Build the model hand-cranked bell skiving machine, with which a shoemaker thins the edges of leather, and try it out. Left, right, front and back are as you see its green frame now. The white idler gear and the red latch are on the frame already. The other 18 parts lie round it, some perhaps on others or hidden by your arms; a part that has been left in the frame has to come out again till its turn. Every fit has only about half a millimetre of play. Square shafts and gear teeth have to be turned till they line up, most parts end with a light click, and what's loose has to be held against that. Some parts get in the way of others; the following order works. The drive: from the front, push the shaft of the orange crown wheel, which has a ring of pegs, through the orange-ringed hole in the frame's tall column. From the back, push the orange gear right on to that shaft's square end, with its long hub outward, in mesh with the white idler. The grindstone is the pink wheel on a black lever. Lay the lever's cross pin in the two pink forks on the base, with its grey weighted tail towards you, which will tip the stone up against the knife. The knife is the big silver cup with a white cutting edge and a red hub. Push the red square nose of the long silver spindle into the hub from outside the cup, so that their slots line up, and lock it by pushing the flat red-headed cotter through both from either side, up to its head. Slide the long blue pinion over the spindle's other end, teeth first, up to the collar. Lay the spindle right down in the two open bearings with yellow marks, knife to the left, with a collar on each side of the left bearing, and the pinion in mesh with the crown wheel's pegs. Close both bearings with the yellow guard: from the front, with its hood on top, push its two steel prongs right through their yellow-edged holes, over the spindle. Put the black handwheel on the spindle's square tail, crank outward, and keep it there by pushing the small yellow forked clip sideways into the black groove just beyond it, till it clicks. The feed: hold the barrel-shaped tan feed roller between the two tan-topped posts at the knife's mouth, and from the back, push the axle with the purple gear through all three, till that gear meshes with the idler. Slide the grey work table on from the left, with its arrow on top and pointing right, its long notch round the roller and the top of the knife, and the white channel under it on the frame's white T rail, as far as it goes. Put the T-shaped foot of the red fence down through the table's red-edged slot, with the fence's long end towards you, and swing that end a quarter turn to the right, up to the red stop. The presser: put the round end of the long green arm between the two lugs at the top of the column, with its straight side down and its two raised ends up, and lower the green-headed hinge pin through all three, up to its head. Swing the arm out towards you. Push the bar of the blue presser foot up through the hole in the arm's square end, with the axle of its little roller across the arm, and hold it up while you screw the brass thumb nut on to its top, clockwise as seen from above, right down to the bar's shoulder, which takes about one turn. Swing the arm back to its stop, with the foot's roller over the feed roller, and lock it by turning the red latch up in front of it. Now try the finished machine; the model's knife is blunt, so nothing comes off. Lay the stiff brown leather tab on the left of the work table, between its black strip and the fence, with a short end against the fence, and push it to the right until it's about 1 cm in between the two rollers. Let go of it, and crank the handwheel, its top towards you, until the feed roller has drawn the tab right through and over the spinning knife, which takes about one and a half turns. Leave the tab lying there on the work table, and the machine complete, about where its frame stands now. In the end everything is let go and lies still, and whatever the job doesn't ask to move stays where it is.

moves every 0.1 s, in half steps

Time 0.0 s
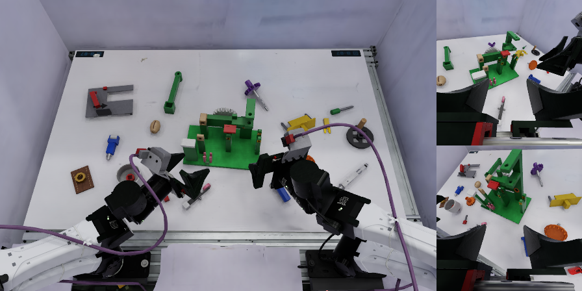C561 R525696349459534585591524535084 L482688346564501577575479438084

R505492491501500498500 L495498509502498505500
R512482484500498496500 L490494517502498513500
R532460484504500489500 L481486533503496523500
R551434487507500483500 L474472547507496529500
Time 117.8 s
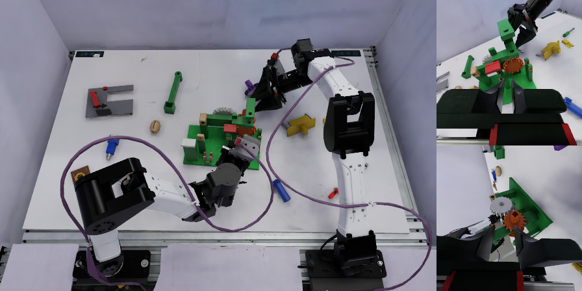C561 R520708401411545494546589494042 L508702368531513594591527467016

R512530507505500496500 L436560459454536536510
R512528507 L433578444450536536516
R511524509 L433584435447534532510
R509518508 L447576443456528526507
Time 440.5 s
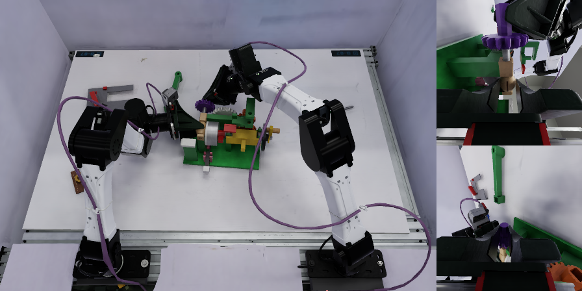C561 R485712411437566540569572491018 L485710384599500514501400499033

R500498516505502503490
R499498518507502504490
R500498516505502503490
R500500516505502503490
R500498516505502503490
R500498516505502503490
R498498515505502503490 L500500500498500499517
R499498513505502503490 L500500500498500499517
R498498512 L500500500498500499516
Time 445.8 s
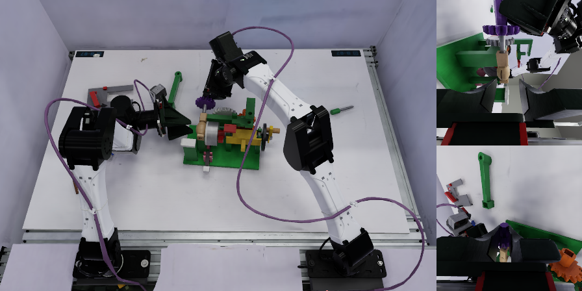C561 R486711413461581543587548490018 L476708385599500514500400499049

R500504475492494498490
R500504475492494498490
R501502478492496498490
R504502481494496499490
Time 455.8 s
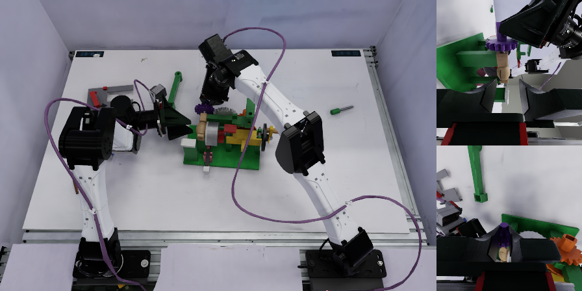C561 R485711407471587539593536489018 L476708385599500514500400499049

R499504497
R500504496
R498504495
R498504495
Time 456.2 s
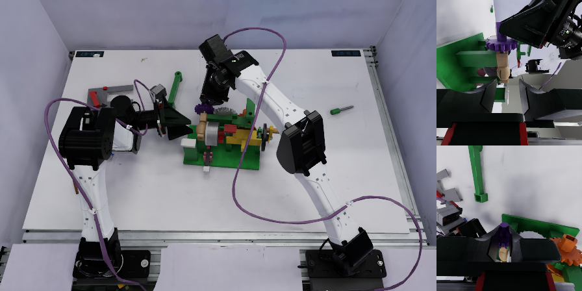C561 R485711407471587540593536489018 L476708385599500514500400499049

R499504493
R499504493
R498504492
R498504492
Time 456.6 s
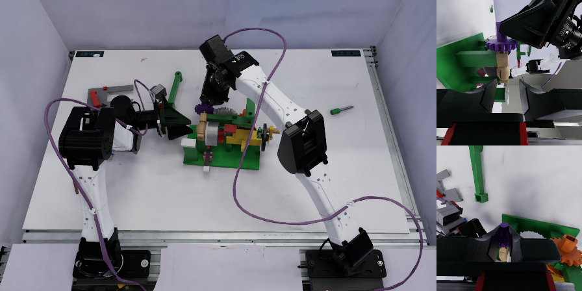C561 R485711407470587540592537489018 L476708385599500514500400499049

R499504493
R498504492
R499504493
R499504493
R499504493
R499504493
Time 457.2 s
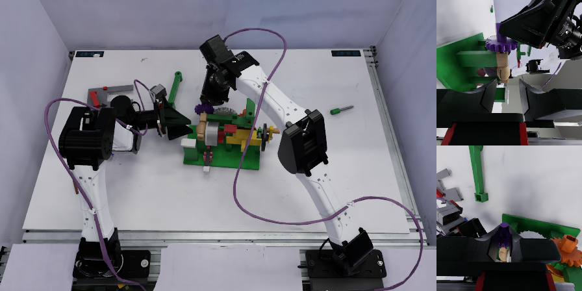C561 R485711407470587540592537489018 L476708385599500514500400499049

R499504493
R499504493
R499504493
R502504497
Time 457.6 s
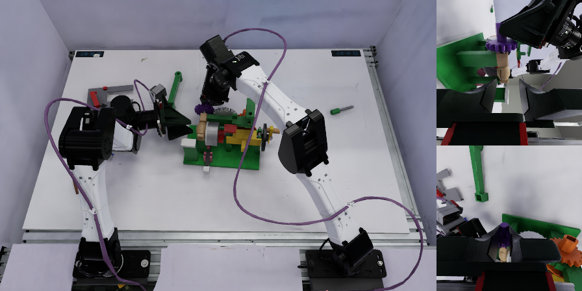C561 R485711407469586540592537489018 L476708385599500514500400499049

R504504500494498499490
R503502502493498501490
R502500505493496501490
R503502504492496502490
R503504502492496502490
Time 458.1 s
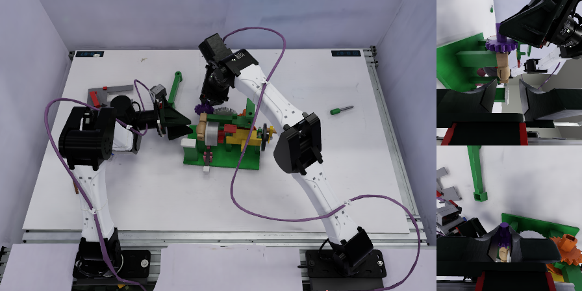C561 R485711407470588538593536489018 L476708385599500514500400499049

R499504497494496503490
R495502493
R495502493497498501490
R496502495
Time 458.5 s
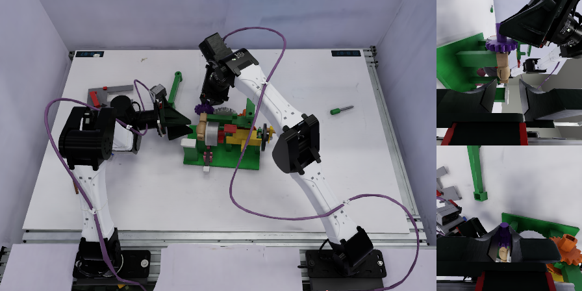C561 R485711407470588537593536489018 L476708385599500514500400499049

R497502494
R497502494
R496502491
R496502491
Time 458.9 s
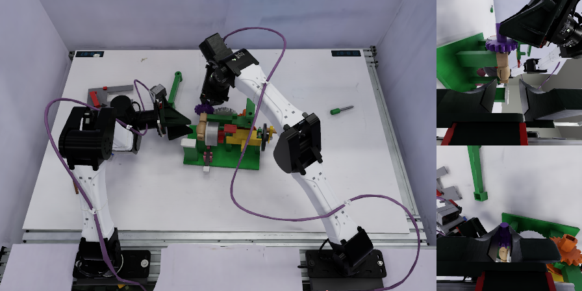C561 R485711407470588537593536489018 L476708385599500514500400499049

R495502488
R496502486
R496502486
R497502485
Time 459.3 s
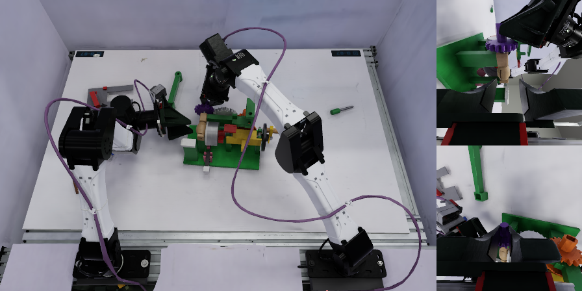C561 R485711407469587538592537489018 L476708385599500514500400499049

R497502485
R497502485495498497490
R497502485495498497490
R497502485495498497490
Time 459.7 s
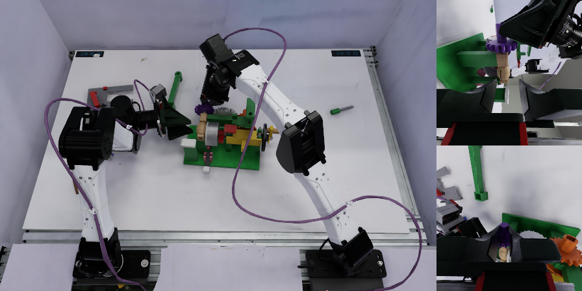C561 R485711407469587538592537490018 L476708385599500514500400499049

R496502486495498497490
R496502486495498497490
R496502486495498497490
R495502488
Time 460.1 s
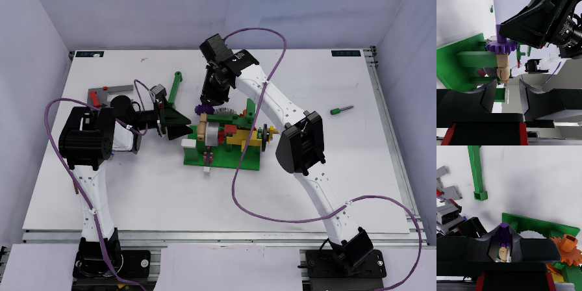C561 R485711406470588537592537489018 L476708385599500514500400499049

R495502488
R494502490
R494502490
R494502490
